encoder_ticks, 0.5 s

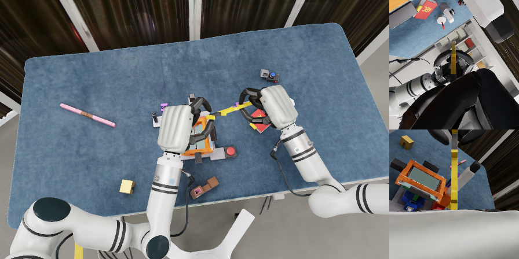R joints 30 -90 9 -86 -83 79 0, 421 -150 166, 21 90 -39, 82 6 57, 7, tips -15 100 101, -34 109 130, -30 86 77, -42 86 60, -61 81 54. L joints -57 -121 -13 -89 61 96 23, 384 -64 213, 23 -94 -24, 82 5 57, 18, tips 9 94 109, 33 112 139, 31 83 84, 45 84 67, 61 81 58. Camera 147 10 760, 35 -5 -93, -14 -99 0
2385,1022,2151,1072,1103,2952,2049,7,-15,100,101,-34,109,130,-30,86,77,-42,86,60,-61,81,54,1398,676,1905,1036,2743,3144,2305,18,9,94,109,33,112,139,31,83,84,45,84,67,61,81,58

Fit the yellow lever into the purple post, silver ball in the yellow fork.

2385,1022,2151,1072,1103,2952,2049,0,-15,100,101,-34,109,130,-30,86,77,-42,86,60,-61,81,54,1354,663,1902,1065,2705,3152,2286,19,9,94,109,33,112,139,31,83,84,45,84,67,61,81,58
